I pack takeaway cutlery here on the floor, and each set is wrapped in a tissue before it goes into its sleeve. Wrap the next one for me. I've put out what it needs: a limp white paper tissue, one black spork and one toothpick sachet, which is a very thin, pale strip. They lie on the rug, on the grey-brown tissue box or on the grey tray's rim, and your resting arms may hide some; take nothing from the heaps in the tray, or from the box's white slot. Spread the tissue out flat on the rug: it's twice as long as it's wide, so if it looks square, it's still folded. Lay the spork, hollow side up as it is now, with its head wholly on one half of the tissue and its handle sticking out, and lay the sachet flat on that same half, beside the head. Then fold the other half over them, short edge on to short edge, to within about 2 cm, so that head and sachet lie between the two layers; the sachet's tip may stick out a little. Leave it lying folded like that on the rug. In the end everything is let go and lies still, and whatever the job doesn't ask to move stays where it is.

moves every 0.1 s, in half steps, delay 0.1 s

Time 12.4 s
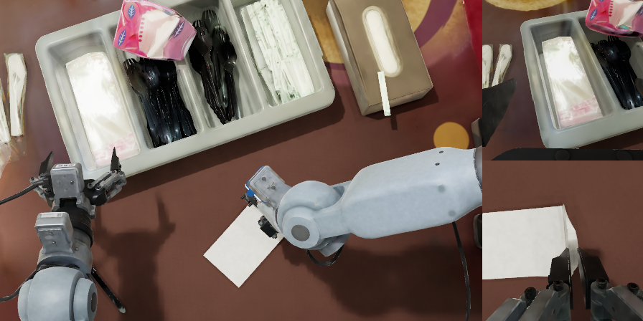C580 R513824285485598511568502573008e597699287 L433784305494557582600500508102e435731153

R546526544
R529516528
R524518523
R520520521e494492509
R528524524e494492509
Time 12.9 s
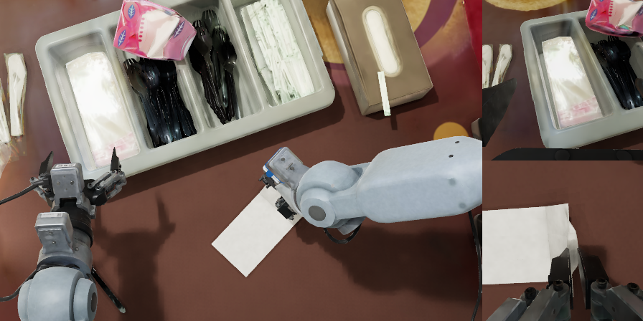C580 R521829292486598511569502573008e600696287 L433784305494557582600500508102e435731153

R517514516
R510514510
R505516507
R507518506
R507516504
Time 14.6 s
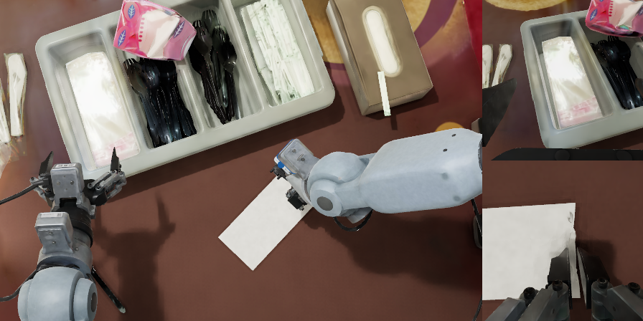C580 R525837297486598511569501573013e597697288 L433784305494557582600500508102e435731153

hold
hold
hold
hold
R510458510500504500500
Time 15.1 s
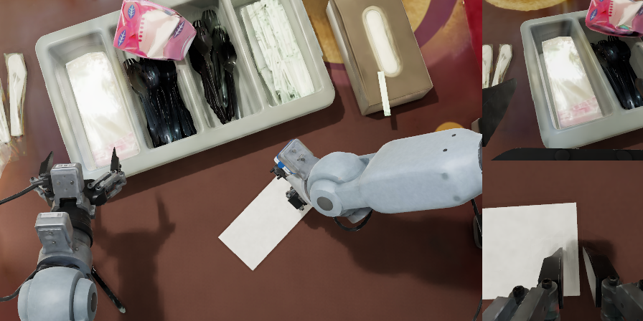C580 R525837297486598511569501573020e599695288 L433784305494557582600500508102e435731153

R520416521500510500500
R529422539502516500507
R531450545502520502507
R545466550500524500505
R531476537502516500500
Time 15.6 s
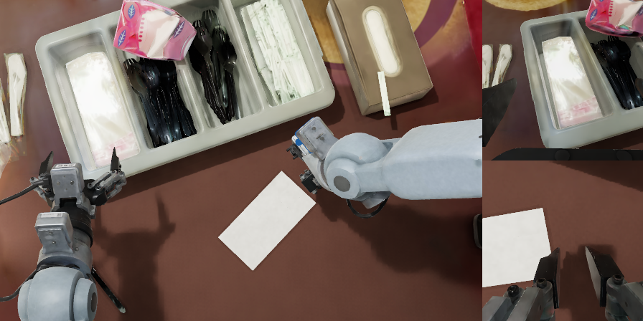C580 R533824304488599512577501563025e606688287 L433784305494557582600500508102e435731153

R527476538502514500505
R537474538500518500505
R548468555502524500500
R533478539502516500500
R533478539500516498506
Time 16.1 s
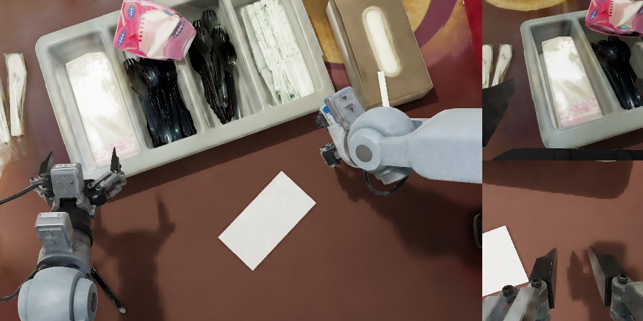C580 R542818314490598515587501550030e613682284 L433784305494557582600500508102e435731153

R540472545500520500506
R550466562502524500500
R537478540502516500500
R533478539502516498505
R540474543500520500505
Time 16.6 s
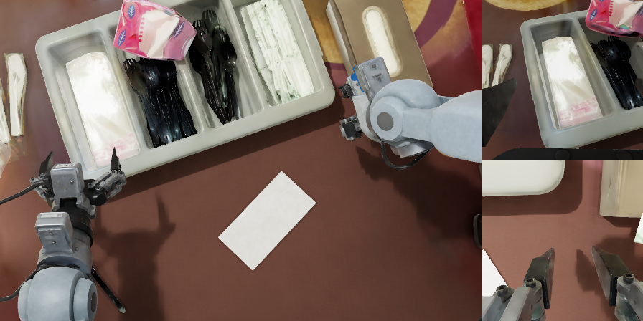C580 R552813323493598516593501536036e618678281 L433784305494557582600500508102e435731153

R547468557502522500500
R536478542502516498500
R528482532500514498506e502482502
R525482528500512500505e502482502
R528482532502512500500
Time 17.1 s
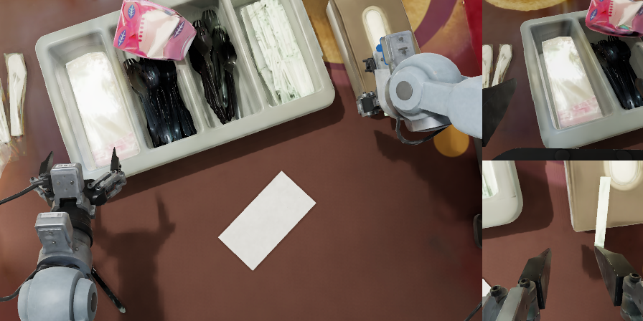C580 R561807332496598517598501521044e620675280 L433784305494557582600500508102e435731153

R524488523500510500500
R519490518500508500500
R513490517500506500500
R513492515500506498500
R513492515
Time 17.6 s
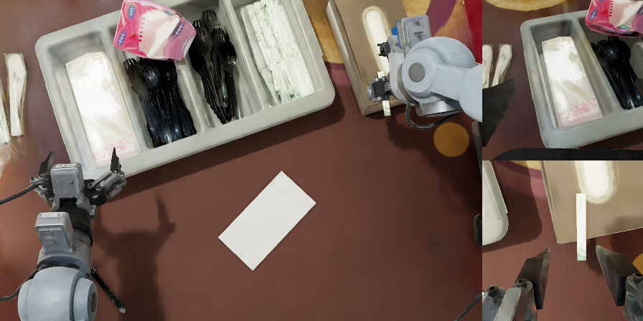C580 R565805336497599517599501514044e621672279 L433784305494557582600500508102e435731153

R511492515502504500500
R511492515502506500500e497484505
R508494510e496484509
R503496505
hold
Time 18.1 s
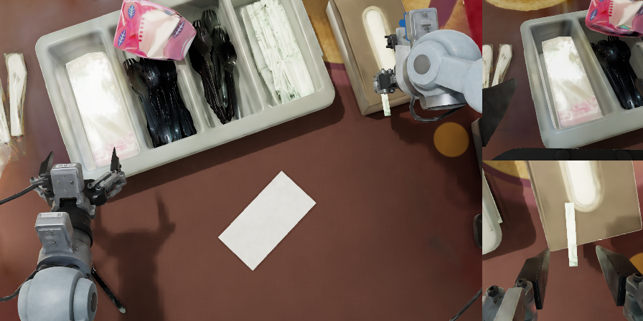C580 R567803338498598518599500511044e620671280 L433784305494557582600500508102e435731153

hold
hold
R499526504500500500482
R499546506500498500482
R505554503498498500486
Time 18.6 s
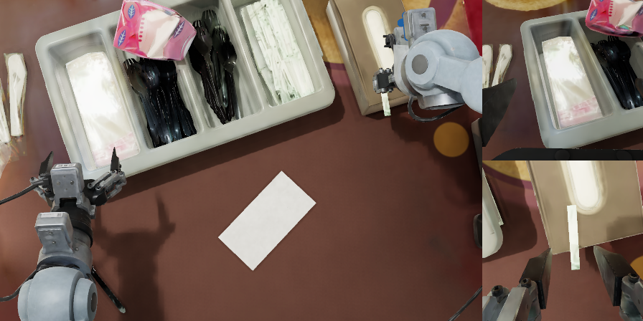C580 R566806339497598518599501512035e619671281 L433784305494557582600500508102e435731153

R507544504
R507534506
R505522503
R506518501
R504518503
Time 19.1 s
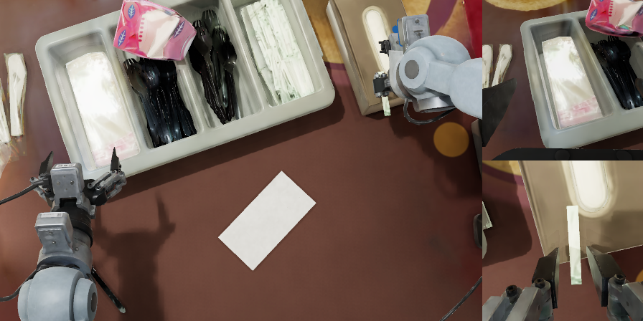C580 R567815340497598517599501512027e615676284 L433784305494557582600500508102e435731153

R502518500
R502518500
R502518500
R504518501
R504512499
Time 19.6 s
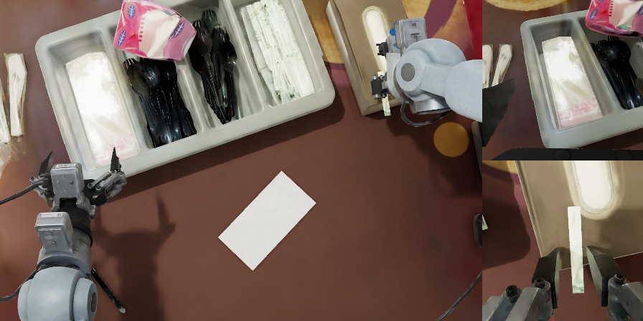C580 R566818340497598517599501512027e614678284 L433784305494557582600500508102e435731153

R504506499
R504504499
R504504499
R504504501
R504504501
R504504499
R504502499
R504502501
R504502501
R504502499
R504502499
R504502499
R504504501
R504504501
R504506499
R504506499
R504506501
R504506501
R504506499
R504506499
R504506499
R504506499
R504506499
R504506499
R504506499
R504506499
R504506499
R504506499
R504506499500500498473
R504506499500500498473
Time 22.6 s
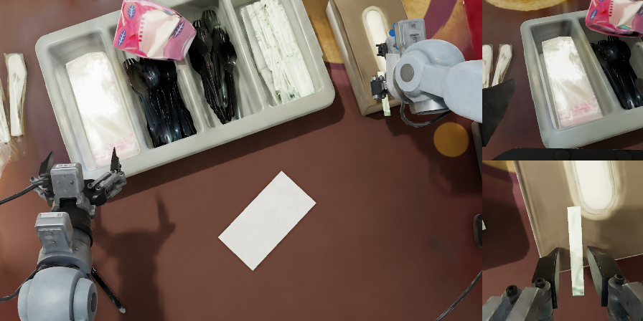C580 R566819340497598517599501512019e613679285 L433784305494557582600500508102e435731153

R503502496500500500481
R503500496500500500491
R501498496500500500491
R501500496500500500491
hold
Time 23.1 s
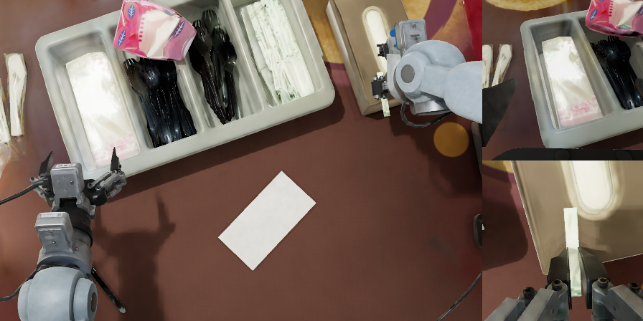C580 R567819340497598518599501512010e614678284 L433784305494557582600500508102e436731153

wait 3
R496472491500498500491 L497518477491492496492
R491442486500496500491 L493536454479484492492
R483440492 L497532456481484492493
R464464478500490502491 L496524462485486493490e493494492
R449482459500486500491 L496528458483486492491e481492494
R442490445500482500491 L495534454478488496494
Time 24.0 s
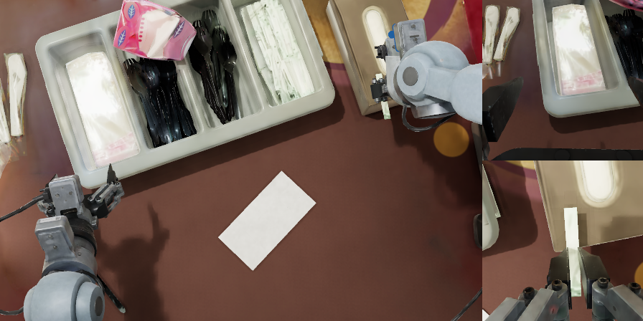C580 R562810334497598517598500518010e617674282 L431792295487570570597495522088e439730151

R462494466500488502491 L501518474489492496500
R462492468500490502491 L499516475491490494491e490496498
R457490462500488500491 L494526462485486495491e486496499
R442490445500484502491 L495534454479486494493
R460494467500488502491 L503520474489492496500
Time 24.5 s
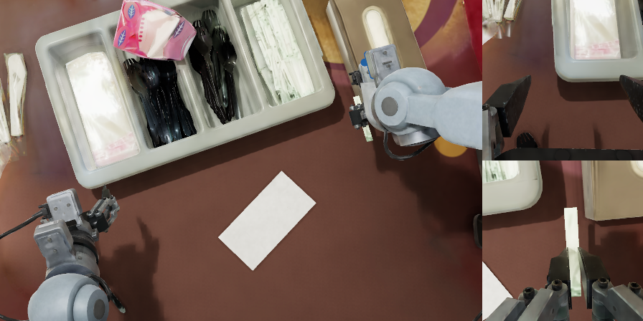C580 R553809325495598517596500528010e617674283 L431798286485579559594494532079e437730151

R464496466500488500491 L497516477488492498491
R458494458502486500491 L497526465483488494492e457492509
R440492443500484502491 L494530458481488494494
R463496462498490500491 L497518477491492496500
R464508468500490500491e489522504 L495522474489492496491
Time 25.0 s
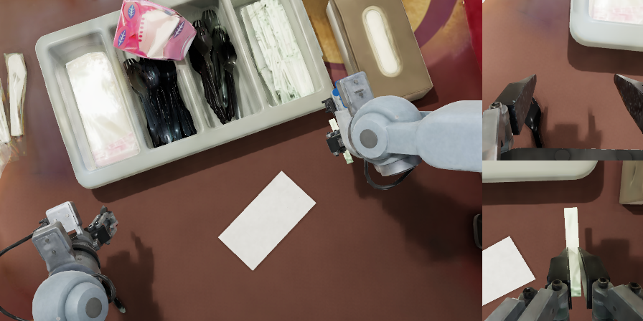C580 R542807313493598516592501539010e614676285 L430805278484587546590494543070e431729153

R461520461500486500491e483532505 L494530462483488494491e476498509
R444524443500484502491 L491534455480486496493e475500513
R446526448500484502491 L493534458481484494490
R447530448500484502491 L495534456481484492491
R453532449500484500491 L493534458481484492494e489504512
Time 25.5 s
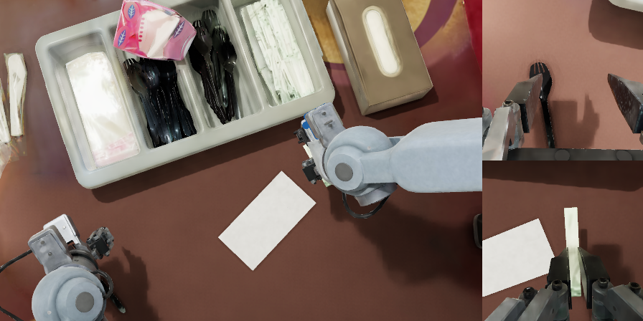C580 R532813304490598515587501549010e609682287 L429812268485594531584496553058e429729154

R472520470500490500491 L493520474488492498500e469496514
R471520472500490500491 L491520476488492500491
R462526466500488500491 L496528462483488494491
R453532451498484500491e463546502 L495536456479484492493e480502516
R475520472500490498492e482532496 L491522476489490496500e456490517
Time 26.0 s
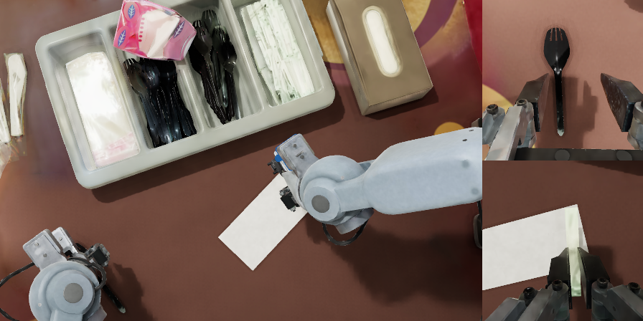C580 R522819293489598514581501559009e601689290 L429819258488598515578500563047e427730157

R471520473500492500492 L489506494
R460524467502488500492
R450532455500484500492 Le454484513
R473522472500490500492 Le441478516
R479522481500492500492 L495500503
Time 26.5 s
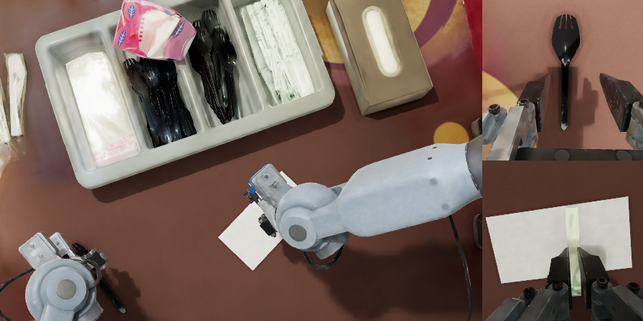C580 R513825283487598512574501568005e593697290 L428821256488599512576501565046e419727159

R477528481502492500500
R471528473500492500500e473534492 Le449478520
R500500500500500500500 L500500500
R500500500500500500500 L500500500500500500500
L509502498
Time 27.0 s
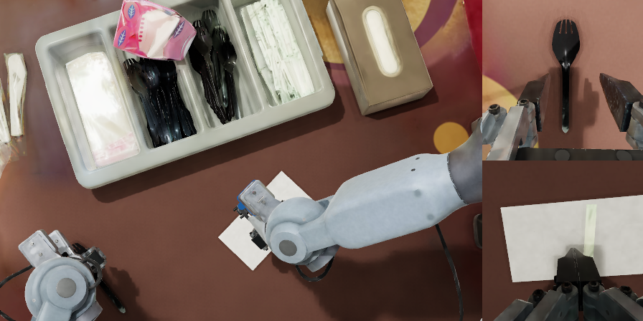C580 R510829279487598511570501571000e589702289 L428820257488599512576501564046e412725162

R491504494 L503502496
R499502504
R499500504 Le516506493
R500500502 Le516506493
L503502496
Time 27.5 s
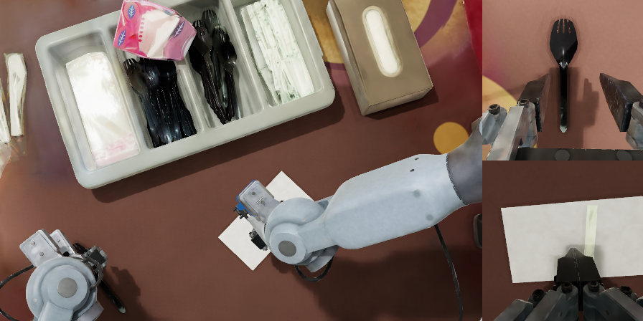C580 R509829279487598511570501571000e589702289 L429820257489599512576501565046e414726161

hold
hold
hold
hold
R506510509500506500515 L502526488500500500488
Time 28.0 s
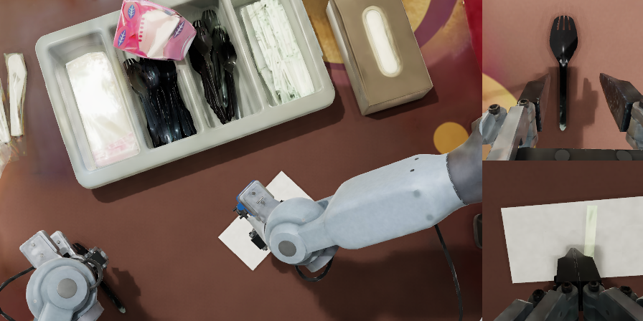C580 R509829279487598511570501571000e589702289 L429821257489599512576500565046e413725161

R513518517500510500515 L505548477500500500488
R515516515500512500513 L510552469496500499491e477488503
R512516511500510498515 L510544473496502499489e471488512
R509516508500508500512 L501534486500504502491
R506516509502506500508 L503532486500502502493
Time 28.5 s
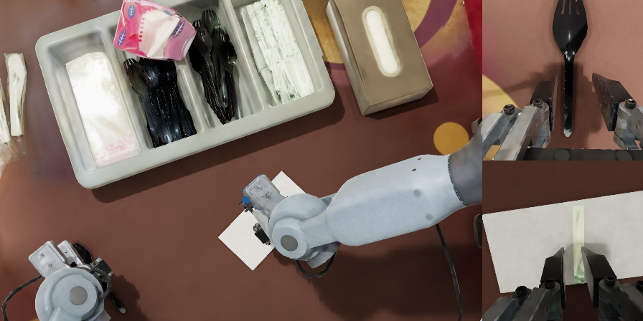C580 R512833282488598512575501567020e590703288 L430830253489599512576501565030e411724162

R505512507 L505526487
R503510505500504500500 L506520491e488496508
R500510502 L503516495e483494511
R500514500 L498514500
R498516500 L500514500
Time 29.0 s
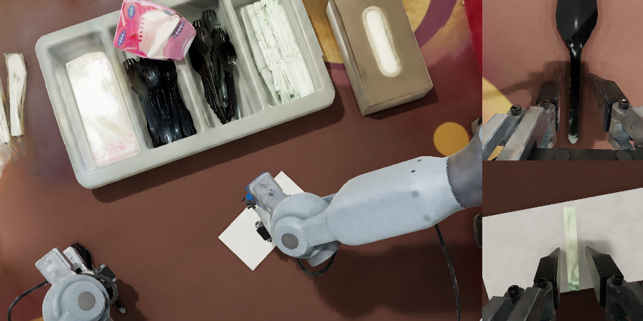C580 R513836283488598513577500564025e590705287 L430835251488599512576502564026e409724163

R500516500 L502514500
R500514500 L504514501
R500510498 L504510501
R500506498 L502504500
R500506498
